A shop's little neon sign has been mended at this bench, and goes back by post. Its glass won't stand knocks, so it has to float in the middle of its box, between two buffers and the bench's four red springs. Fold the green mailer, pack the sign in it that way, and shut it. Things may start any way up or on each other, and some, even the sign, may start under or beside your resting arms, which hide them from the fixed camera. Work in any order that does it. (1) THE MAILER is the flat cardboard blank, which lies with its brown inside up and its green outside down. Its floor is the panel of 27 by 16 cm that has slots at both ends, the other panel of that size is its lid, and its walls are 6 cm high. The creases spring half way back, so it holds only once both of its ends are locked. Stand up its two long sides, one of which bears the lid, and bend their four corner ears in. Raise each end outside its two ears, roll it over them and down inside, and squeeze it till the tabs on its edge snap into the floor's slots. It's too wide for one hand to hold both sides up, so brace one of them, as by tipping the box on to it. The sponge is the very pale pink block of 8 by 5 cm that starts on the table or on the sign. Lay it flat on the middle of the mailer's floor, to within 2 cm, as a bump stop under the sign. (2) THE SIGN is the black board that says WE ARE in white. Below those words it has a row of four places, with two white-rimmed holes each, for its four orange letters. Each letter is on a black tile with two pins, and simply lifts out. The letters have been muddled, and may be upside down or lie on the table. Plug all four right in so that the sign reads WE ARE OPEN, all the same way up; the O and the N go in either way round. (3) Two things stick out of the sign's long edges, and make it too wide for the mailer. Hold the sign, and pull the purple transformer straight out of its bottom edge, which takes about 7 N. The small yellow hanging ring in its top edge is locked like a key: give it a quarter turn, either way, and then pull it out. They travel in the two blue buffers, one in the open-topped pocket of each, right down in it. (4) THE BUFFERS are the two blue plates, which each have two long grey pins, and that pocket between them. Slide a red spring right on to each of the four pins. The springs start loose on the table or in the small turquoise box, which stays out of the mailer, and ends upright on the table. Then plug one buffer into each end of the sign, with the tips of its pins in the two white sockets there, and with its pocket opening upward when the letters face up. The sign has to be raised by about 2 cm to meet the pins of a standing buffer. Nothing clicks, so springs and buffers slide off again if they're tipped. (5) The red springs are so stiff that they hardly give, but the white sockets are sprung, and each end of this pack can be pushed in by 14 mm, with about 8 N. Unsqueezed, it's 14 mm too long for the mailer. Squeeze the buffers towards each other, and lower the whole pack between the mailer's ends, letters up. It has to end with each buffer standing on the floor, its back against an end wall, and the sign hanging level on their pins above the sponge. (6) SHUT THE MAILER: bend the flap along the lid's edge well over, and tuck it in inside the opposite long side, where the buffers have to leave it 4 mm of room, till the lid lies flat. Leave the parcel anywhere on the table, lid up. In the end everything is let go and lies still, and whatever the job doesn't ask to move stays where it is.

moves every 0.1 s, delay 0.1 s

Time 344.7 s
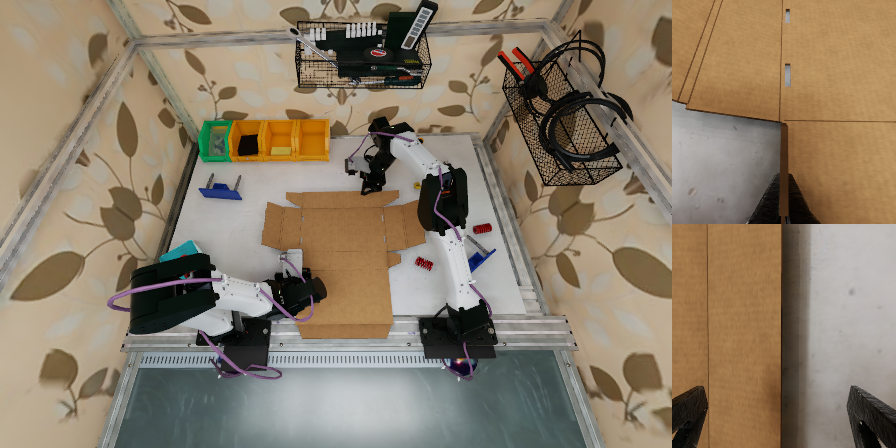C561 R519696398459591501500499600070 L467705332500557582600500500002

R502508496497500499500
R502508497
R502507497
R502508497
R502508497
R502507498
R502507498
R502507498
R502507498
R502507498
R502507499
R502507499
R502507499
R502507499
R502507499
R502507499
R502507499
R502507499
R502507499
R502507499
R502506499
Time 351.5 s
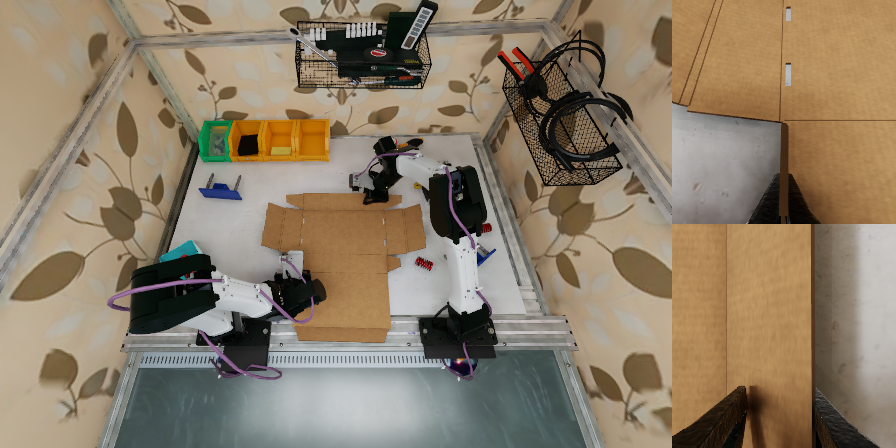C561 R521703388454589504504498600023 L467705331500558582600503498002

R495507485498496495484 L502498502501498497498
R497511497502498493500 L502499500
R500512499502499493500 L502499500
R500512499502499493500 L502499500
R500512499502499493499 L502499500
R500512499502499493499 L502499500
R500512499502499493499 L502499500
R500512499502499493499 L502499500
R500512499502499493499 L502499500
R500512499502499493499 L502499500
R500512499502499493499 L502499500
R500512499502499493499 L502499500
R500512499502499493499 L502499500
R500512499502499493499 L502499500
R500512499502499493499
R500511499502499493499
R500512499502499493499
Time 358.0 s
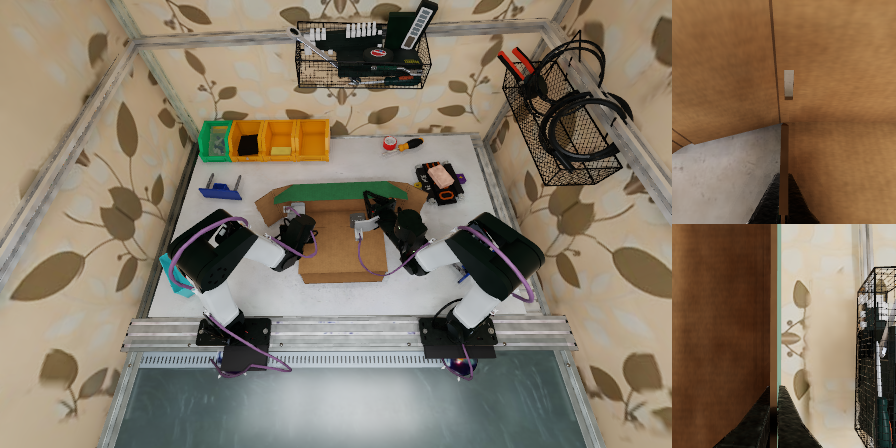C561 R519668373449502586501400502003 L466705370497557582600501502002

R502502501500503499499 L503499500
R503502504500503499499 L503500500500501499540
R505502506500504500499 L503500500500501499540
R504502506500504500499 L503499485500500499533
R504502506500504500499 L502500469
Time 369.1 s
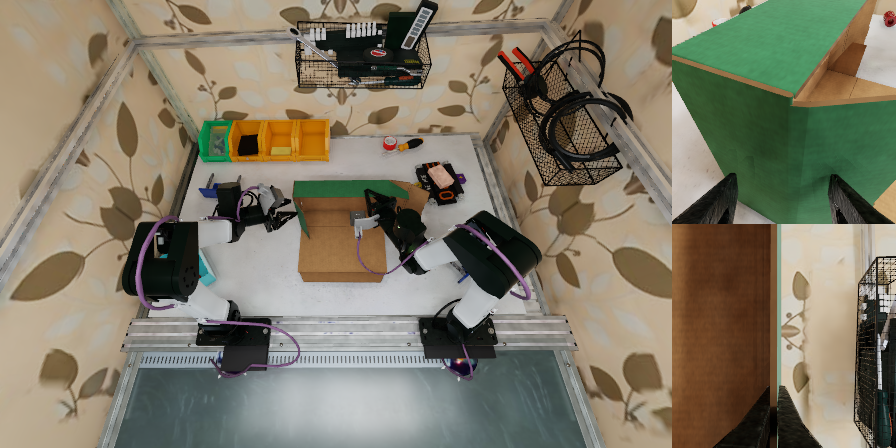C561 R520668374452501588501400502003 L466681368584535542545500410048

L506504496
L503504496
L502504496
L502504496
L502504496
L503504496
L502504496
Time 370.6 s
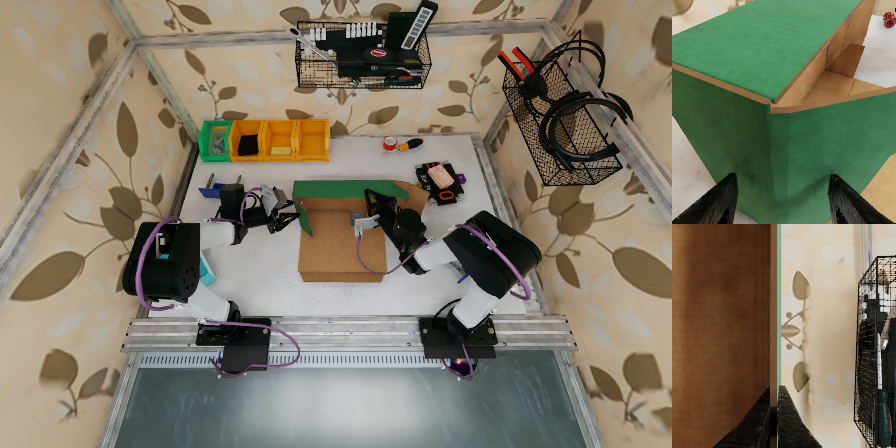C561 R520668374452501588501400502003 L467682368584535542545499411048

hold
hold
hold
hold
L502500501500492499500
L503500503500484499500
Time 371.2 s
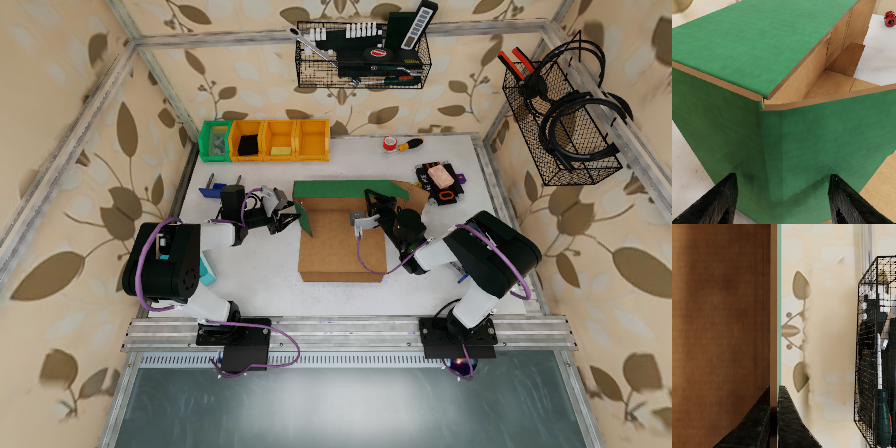C561 R520668374452501588501400502003 L468682367583536543546498411048

L504499505501476499500
L503495510502472499500
L502495512502470498500
L502495513501470497500
L501495514501469497500
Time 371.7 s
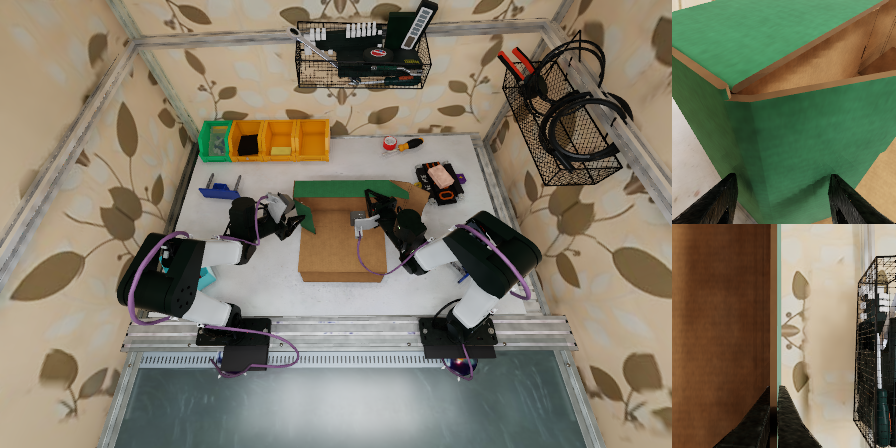C561 R520668374452501588501400501003 L470684367568537563568500426048

L500494515501469497500
L498495515501468497500
R498499500 L497495514501468497500
R498499499 L496494515502468497500
R498499499 L495494517502468497500
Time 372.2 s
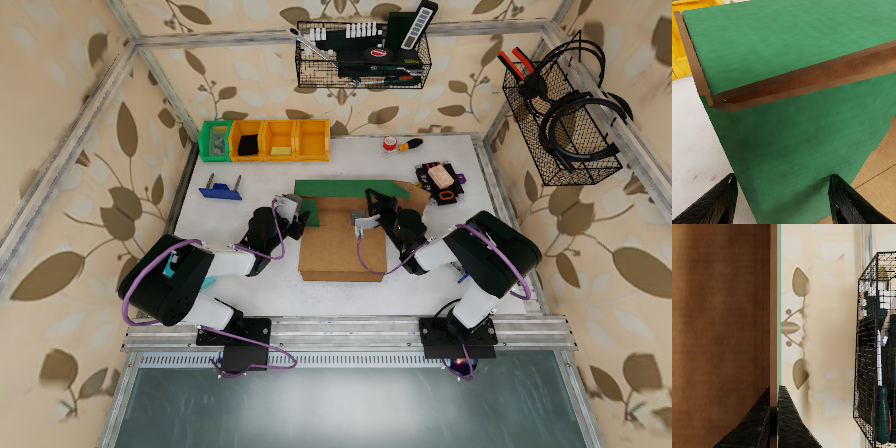C561 R521668375453501589501400501003 L472684369543537582589500453048

R498499499 L494494521502467498500
R498499499 L492494525502466498500
R498499499 L490494527502471498490
R497499499 L489494526502476498490
R497499499 L489494524502482499493
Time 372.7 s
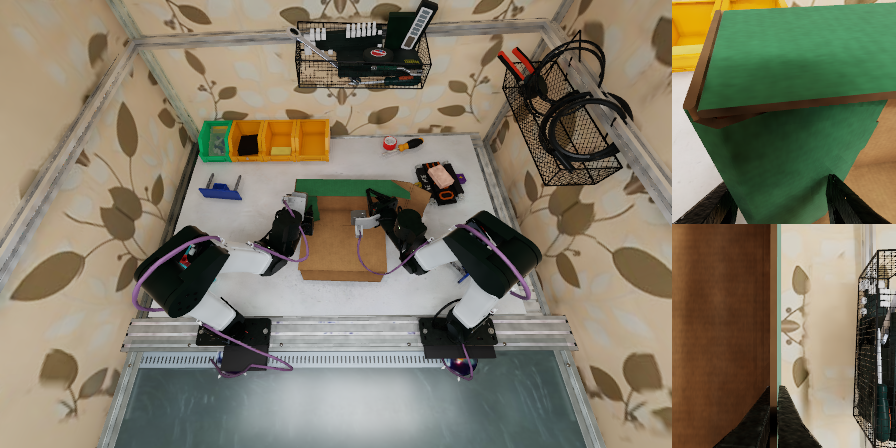C561 R521668375454501589501400501003 L473684373515537592599500483042

R496499498 L493494520502487499500
R496499498 L490495515502490500500
R496499498 L488496512501492500500
R496499498 L487497510501493501500
R496499498 L485497510501494501500
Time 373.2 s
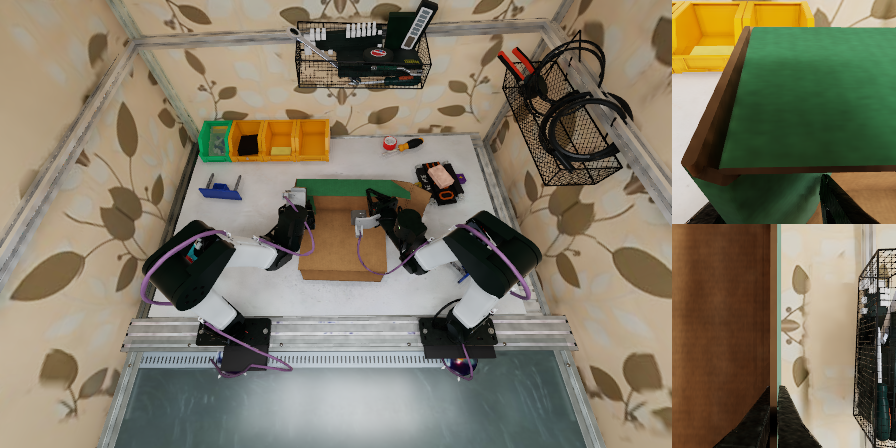C561 R521668375454501589501400501003 L472683376508536593600499492039

R496499498 L485497510501494501500
R496499498 L486497509501494501461
R497499499 L488497509501495501461
R498499499 L489497508501495501478
R497499499 L497497506501498501493
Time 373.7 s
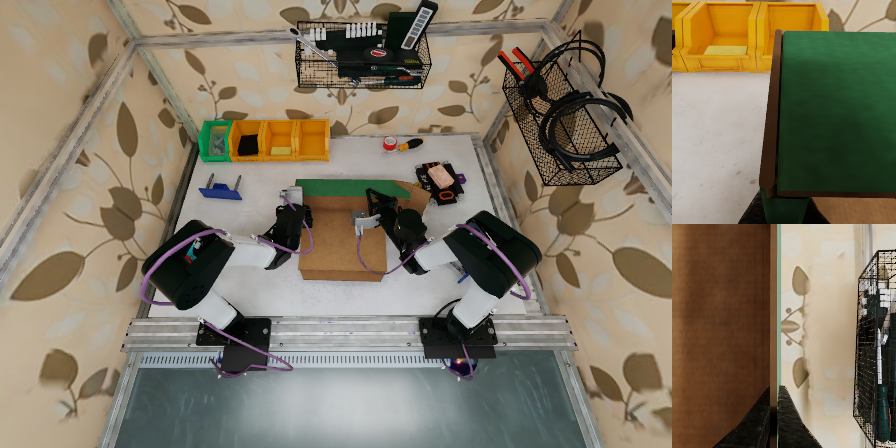C561 R521668375454501589501400501003 L469683377504536593600499496008

R497499499 L497497506501499501492
R497499499 L497497506501499501492
R497499499 L497497506
R497499499 L497497506
R497499499 L497497506
R497499499 L497497506
R497499499 L497497506
R498499499 L498497506
R498499499 L498497505
R498499499 L498496505
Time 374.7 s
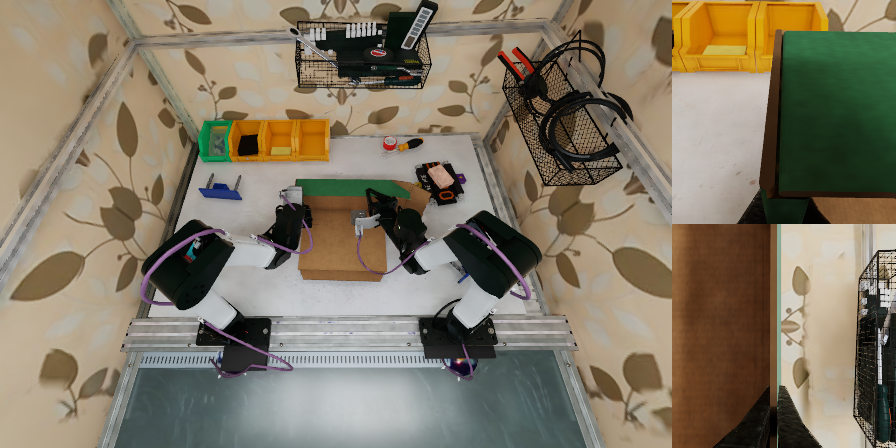C561 R521668375454501589501400501003 L469683377504536593600499496008

R498499499 L498497505
R498499499 L498497504
R498499499 L498497504
R498499499 L498497504
R498499499 L498497504
R498499499 L498497504
R498499499 L498497504
R498499499 L498497504
R498499499 L498497503
R499499498 L498497502
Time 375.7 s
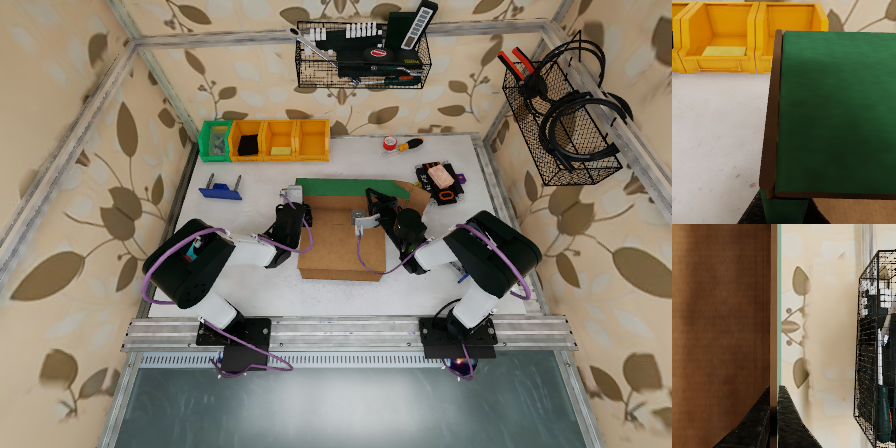C561 R521668375454501589501400502003 L469683378504536593600499496008

R499499498 L498497501
R499499499 L498497501
R499499499 L498497501
R499499499 L498497501
R499499499 L498497501
L498497501
R499500499 L498497501
R499499499 L498497501
R499500499 L498497501
R499499499501499500540 L498497501
R499499499501499500540 L498498501
R501499500501501500540
R510485507506507503514 L504502496
R512483509507509503510 L505503496
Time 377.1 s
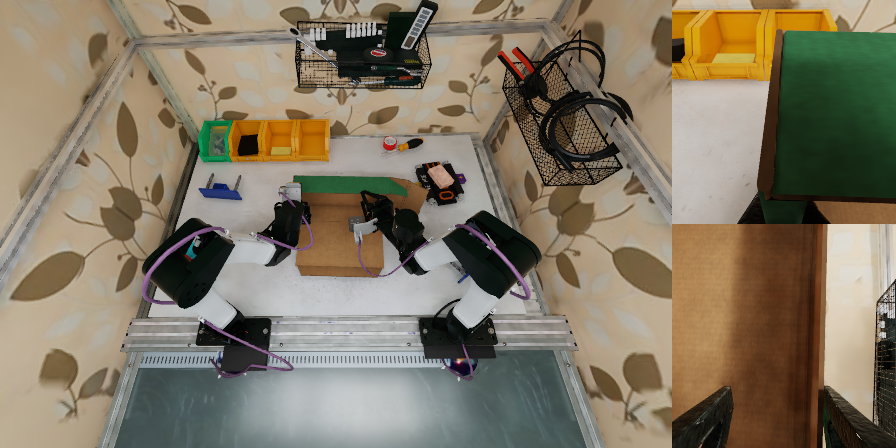C561 R517673372445509583497400508048 L467682380501534594600501499008

R515480511508511504500 L505504496
R515479511508511504500 L506504496
R516478511508511504500 L506504495
R516478511508511504500 L506504495
R516479511508511504500 L506504495
R516479511508511504500 L506504495
R516479511508511504500 L506504495
R516479511508511504500 L505504496
R515479511508511504500 L505504496
R515479511508511504500 L504504496
R515479511508511504500 L505504496
R515479511508511504500 L504504496
R515479511508511504500 L504503496
R515479511508511504500 L504504496
R515479511508511504500 L505504496
R515479511508511504500 L504503496
R514480510508510504500 L504504496
R512480509508509504500 L504504496
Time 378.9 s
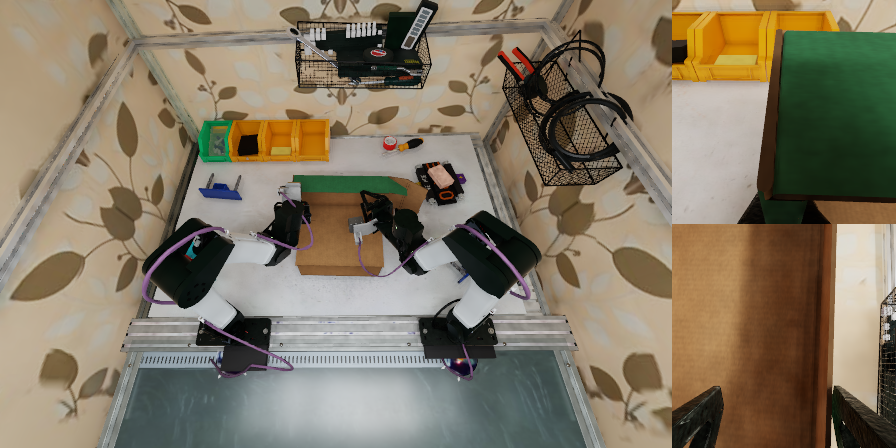C561 R517673372446509584496400509054 L466681380500534594600502499008

R510481508507508504500 L505504496499502498492
R510483507507507503500 L505504496499502498492
R509483507506507503500 L506504496499502498492
R509483507506506503500 L506504496499502498492
R509483507506506503500 L506504496498503498492
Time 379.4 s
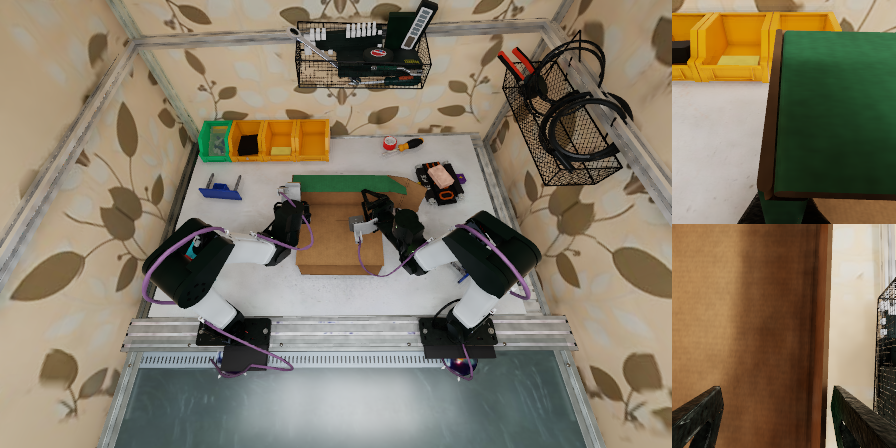C561 R518673372447508585497400508054 L466681380499534594600502500008

R508484507506506503500 L505504496498503498492
R508484506506506503500 L506505496498503498492
R508483506506506503500 L507505496498503498492
R508483507506506503500 L507505496498503498492
R508484507506506503500 L506505496498503498492
R508484507506506503500 L506505496498503498492
R508484507506506503500 L506505496498503498492
R508483507506506503500 L506505496498503498492
R508483506506506503500 L506505496498503498492
R507484506506505503500 L506505496498503498492
R507485505506505503500 L505504497498503498492
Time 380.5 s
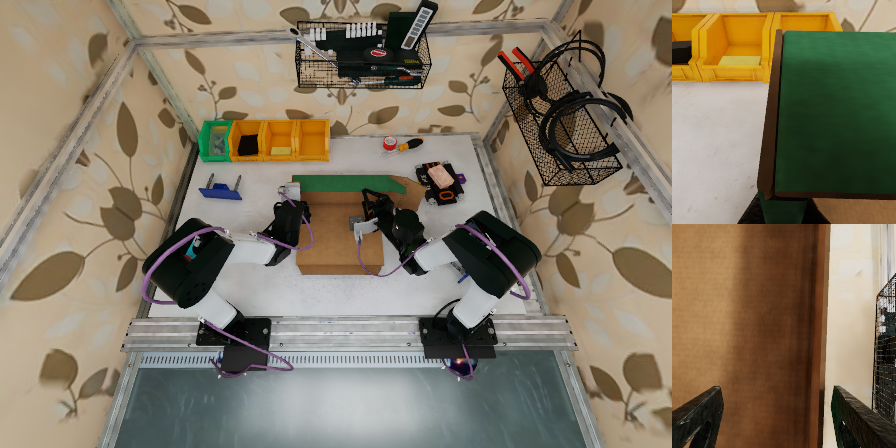C561 R518672373448508585497400507054 L466681380499534594600502500008

R506485505506505503500 L505504497498503498492
R506486505505504503500 L505504497498503498492
R506488505505504502500 L504504497499502498492
R506489505504504502500 L504504497499502498492
R505489504504504502500 L504504497
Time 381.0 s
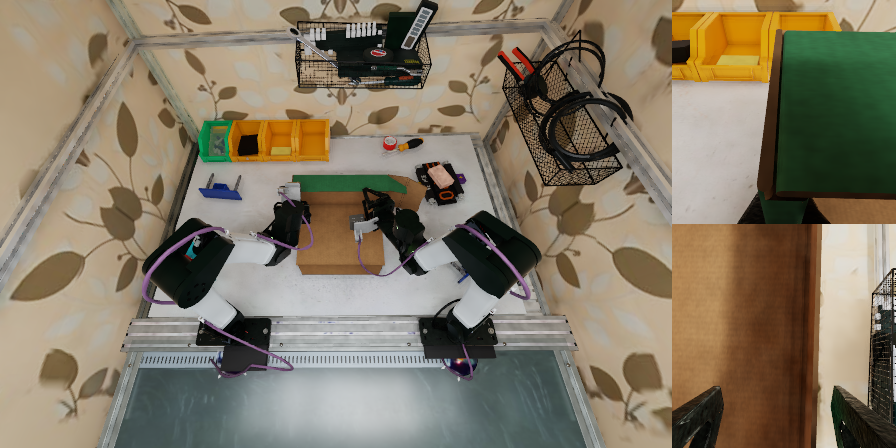C561 R518671373449506586498400506054 L466681380500534594600501500008

R505489504504504502500 L504504497
R505489504504504502500 L504504497
R506489505504504502500 L504504497
R506489505504504502500 L504504497
R505490504504503502500 L502504497
R504490503504503502500 L501504498
R504491503504503502500 L500504498
R504492503503503501500 L499504498
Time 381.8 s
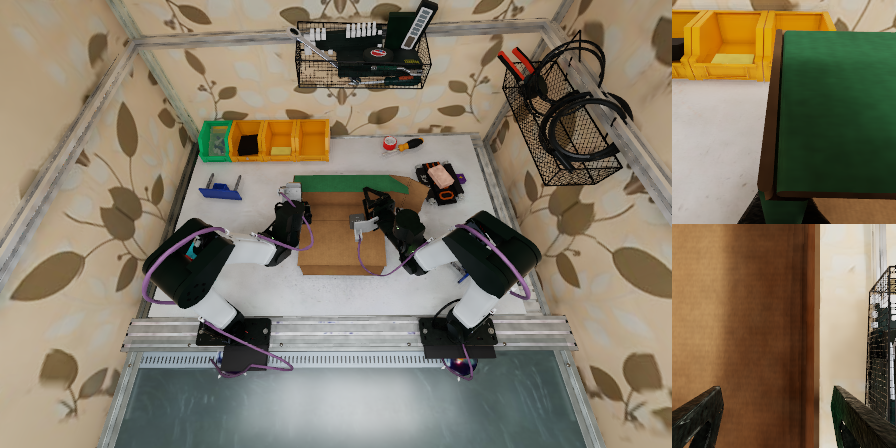C561 R519671373450505586499400505054 L467681380501534594600500499008

R504493503503503501500 L499503498
R504494503503503501500 L499503498
R504494503502503501500 L499504498
R504494503502502501500 L499504498
R503494503502502501500 L499503498
R503494503502502501500 L499504498
R503494502502502501500 L499504498
R503494503502502501500 L499503498
R503494503502502501500 L499503498
R503494503502502501500 L499504498
R503494502502502501500 L499504498
R503494503502502501500 L499504498
R502494502502502501500 L499503498
R502494502502502501500 L499503498
R502494502 L499503498
R503494503502502501500 L499502499
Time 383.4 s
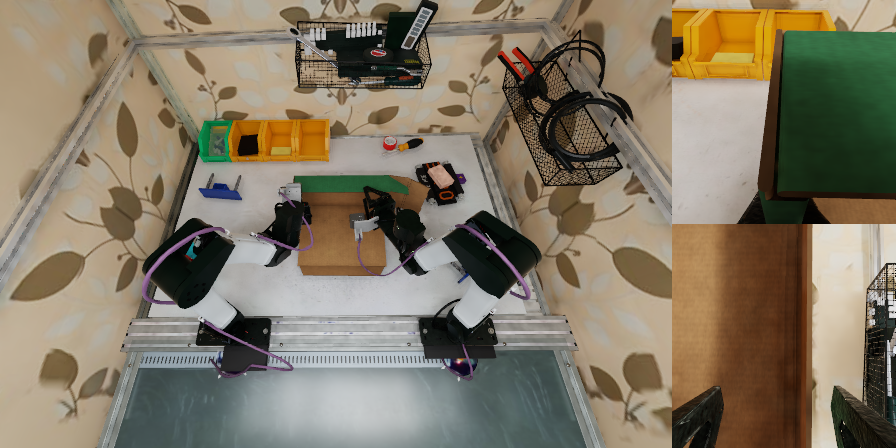C561 R519670373450504587499400504054 L467682379501534594600500499008

R503494503502502501500 L499502499
R503494503 L499502499
R502494502 L499502499
R517494504498504504482 L499502499
R532494507495505506482 L499502499
R541494507492506508488 L499502499
R547495507489506510500 L499502499
R542500504486504511500 L499502499
